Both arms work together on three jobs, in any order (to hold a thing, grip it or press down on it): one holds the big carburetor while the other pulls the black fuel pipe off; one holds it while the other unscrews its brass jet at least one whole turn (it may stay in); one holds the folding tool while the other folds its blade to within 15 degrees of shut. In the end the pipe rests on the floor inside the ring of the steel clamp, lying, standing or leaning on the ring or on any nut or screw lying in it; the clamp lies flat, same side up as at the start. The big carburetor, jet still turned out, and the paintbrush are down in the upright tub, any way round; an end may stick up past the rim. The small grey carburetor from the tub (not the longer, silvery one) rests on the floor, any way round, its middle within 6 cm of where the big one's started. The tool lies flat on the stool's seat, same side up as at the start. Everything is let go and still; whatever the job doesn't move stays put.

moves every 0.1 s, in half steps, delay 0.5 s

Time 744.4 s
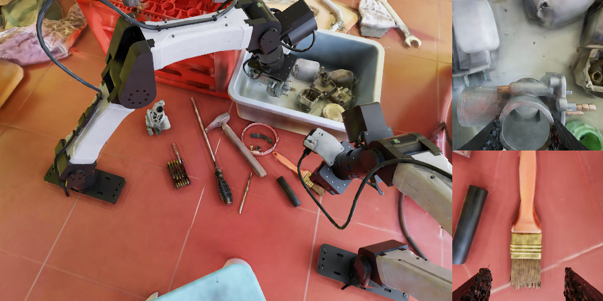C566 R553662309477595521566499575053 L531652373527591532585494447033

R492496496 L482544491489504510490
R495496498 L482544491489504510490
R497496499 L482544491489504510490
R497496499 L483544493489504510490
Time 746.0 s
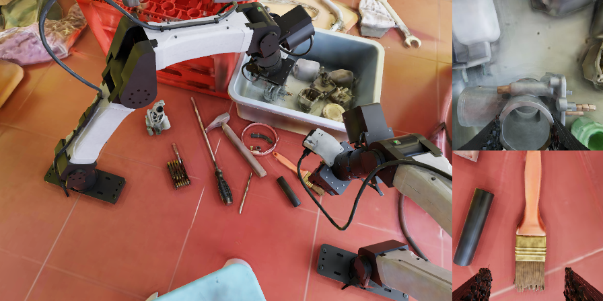C566 R552662308475595521565501576053 L529656373524592530584495447033

L490520495493502504490
L490514495495500504490
L492508494
L494504496
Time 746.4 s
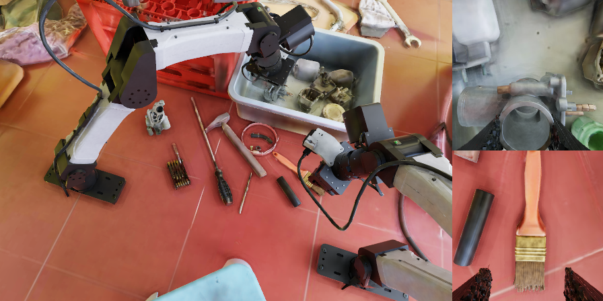C566 R552662308475594521565501576053 L529656373524592529584495446033

L497502497
L497502497
L497502497
L497502497
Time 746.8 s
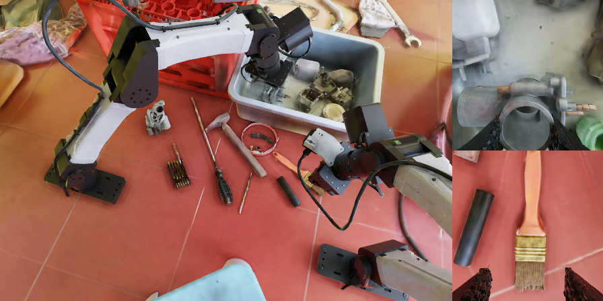C566 R552662308475594521565501576053 L529659373523593527584495446033

L497502497
R501520502 L497502497498500501522
R501540504497502499500 L497502497499500503522
R501556508 L495502498499500503520
R498560520502504499500 L495502498
R496552527506504500500 L492480494
R493544530509504501500 L490458491
R494536532511504502500 L485432480502502499500
R493534530509504501500 L476416468503502497500
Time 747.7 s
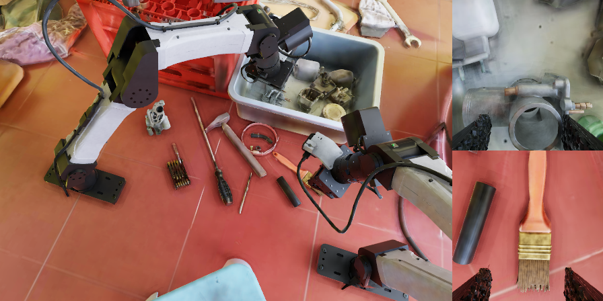C566 R552665306475595519565502576053 L529659372523593527584495445054

R494524525509504501500 L470424462504502499500
R493514523507502502500 L464414449509502490500
R494506521506502500500 L462414433516504484500
R495504516 L467420427521506480500
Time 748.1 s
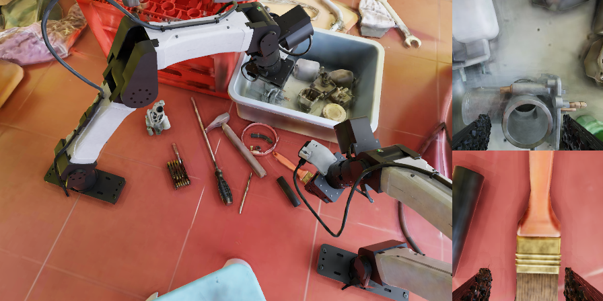C566 R552674306476595517566503575053 L529656373525593528584494445054

R496504514 L472414438524504477500
R498504511 L470416449521502476500
R498504511 L459422455520500478500
R498504511 L445434456514500485500
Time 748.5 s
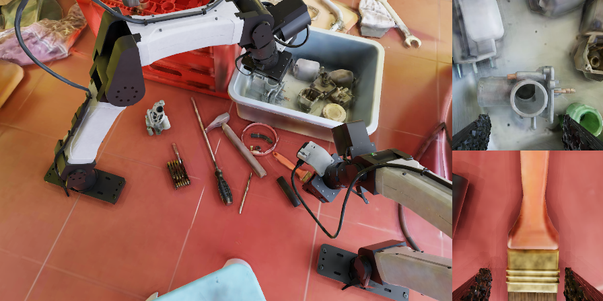C566 R552678308475595519566502575053 L525648369527592529583493444054

R498504511 L438440454511500490500
R498504511 L434446455508500493500
R498504511 L426454456507502496500
R497502510 L417462455504502499500
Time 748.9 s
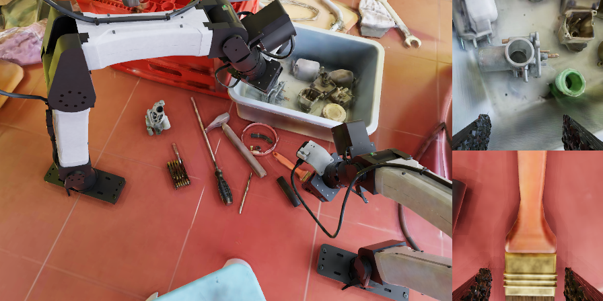C566 R552678308475595520566502575053 L520640359535588532579491439054

R499500509 L413466456503504501500
R501498508 L405472458501506504460
R502498506 L400482460498510507460
R502498506 L395490460498514511466
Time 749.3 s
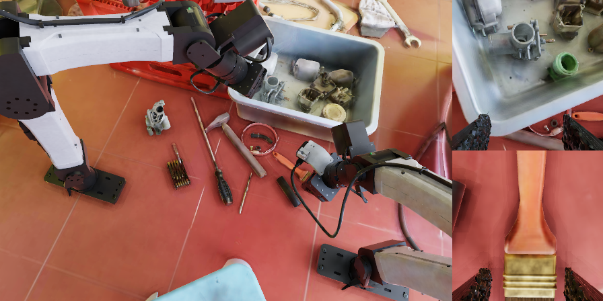C566 R552678308475595520566502575053 L510632351541584535576489437054

R501498504 L393496467496518512486
R501498504 L390502474496520512500
R502498506 L387508479496520512500
R502498506 L389510479494522513500
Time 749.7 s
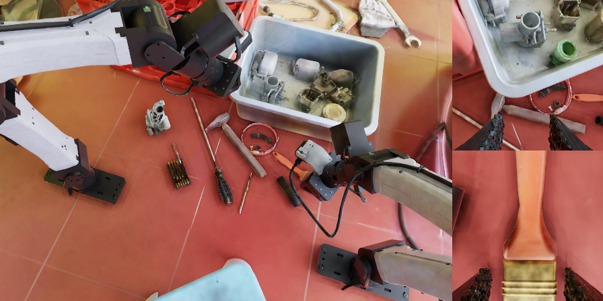C566 R551678309475595520567502575053 L499626346545582535575487435025

R502498506 L393512477493526511500
R502498506 L395514477491526511500
R502498506 L396516474491528511500
R504498505 L405514469491530511500
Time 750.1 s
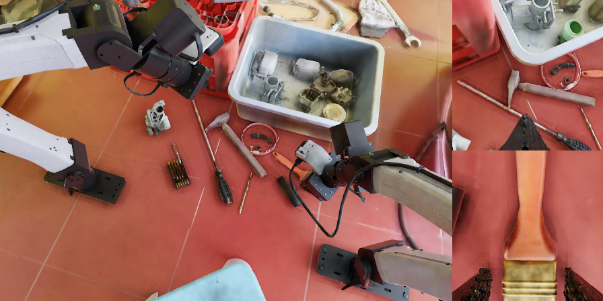C566 R551678309475595520567502575053 L485623344546583532571488431000

R502498506 L417516467491528511500
R502498506 L431518465491528510500
R502498506 L450518464490524508500
R502498506 L458518464490520508500
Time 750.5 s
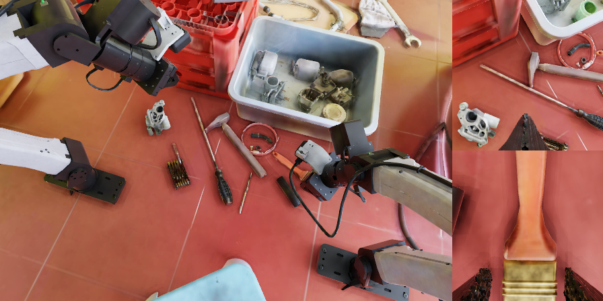C566 R551678309475595520567502575053 L469622345547584529567488426000

R502498506 L462514464491518505500
R502498506 L464514468491516505500
R501498504 L464514470491514505500
R501496504 L470514468491514505500
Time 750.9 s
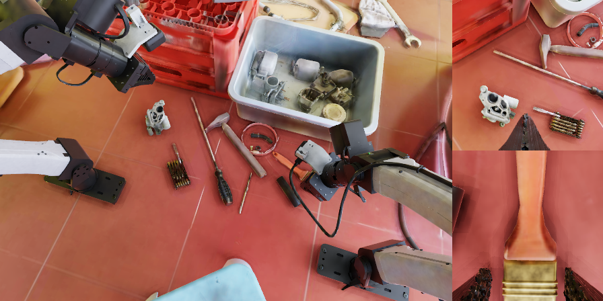C566 R551678309475595520567502575053 L458622345547585525561489422000

R501496504 L471512470491512503500
R499496503 L471512470491512503500
R499496503 L473510469491510503500
R499496503 L482510466491510503500
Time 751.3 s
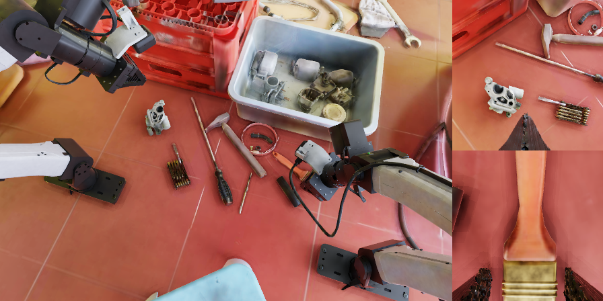C566 R551678309475595520567502574053 L453622345547586522557490419000

R501496504 L489510468492508501500
R501496504 L490508470492506501500
R501496502 L490508472492506501500
R501496502 L490510472492504501500
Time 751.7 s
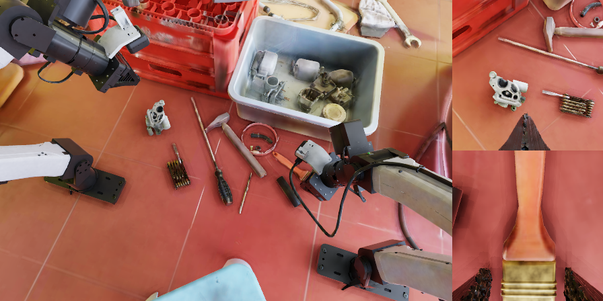C566 R551678309475595520567502574053 L450623345546586520555490417000

R499496504 L491510474490504501500
R501496502 L491510474490504501500
R501496502 L491510474490504501500
R501496504 L491510474492504501500
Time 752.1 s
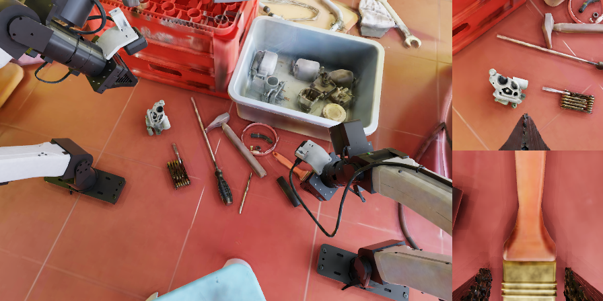C566 R551679309475595520567502574053 L449623344546586519553490416000

R501496504 L491510474492504501500
R501496502 L491510474492502501500
R501496502 L491510474490502501500
R501496502 L491510474490502501500
R501496502 L492510475490502501500
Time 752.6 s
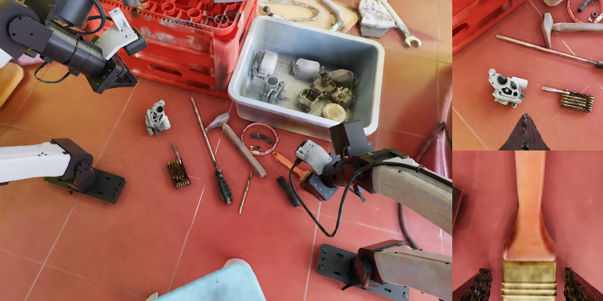C566 R551678309475595520567502574053 L449623344547586519553490416000

R501496504 L492510475490502501500
R501496502 L492510475490502501500
R501498502 L491510474490502501500
R501498502 L491510474490502501500
R501498502 L492508477492502501500
R501498502 L493508479494502500500
R501498502 L494508481494502500500
R501498502 L492508482494502502500
L494506483494502502500
L492506484494502502500
L494506483
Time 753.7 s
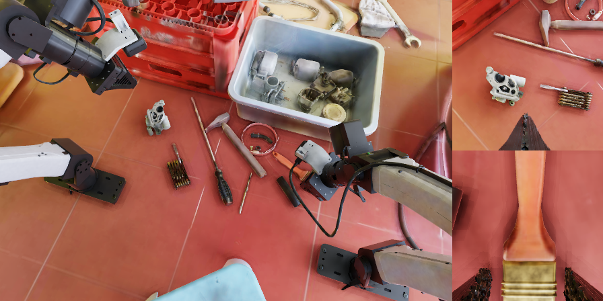C566 R551678309475595520567502574053 L449623343547587518552489416000

R501498502501500502460 L494506483
R501498502500500500460 L494506483
R499498503500500500465 L495506485
R498498501500500500466 L495506485
R500500500500500500466 L495506485
R501500497500500500466 L495504487
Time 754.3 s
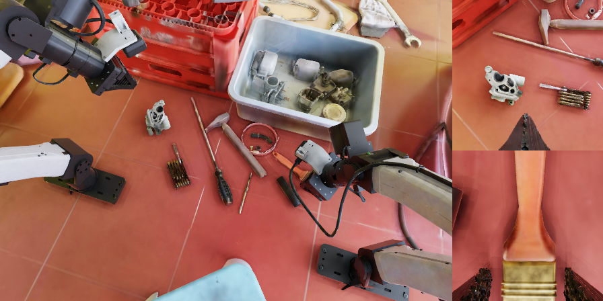C566 R551678309475595520567502574053 L449623343547587517552489416000

L495504487
L495504487
R501474497 L495504487
R501446497 L496504489
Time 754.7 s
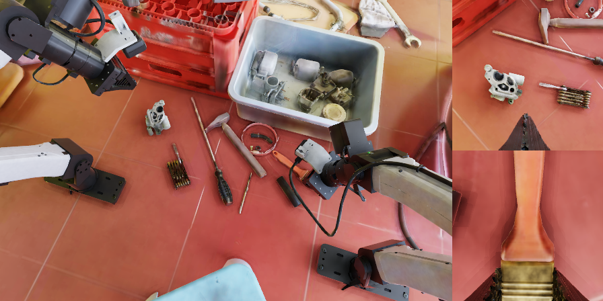C566 R551678310475595521567501574034 L448623342546587517552488416000

R501406497 L497504491
R502384489 L499504492
R506378475489500498490 L500504494
R509382463484500495490 L499502496
R512388466480506496490 L501502496
R512390475480512496490 L501502496
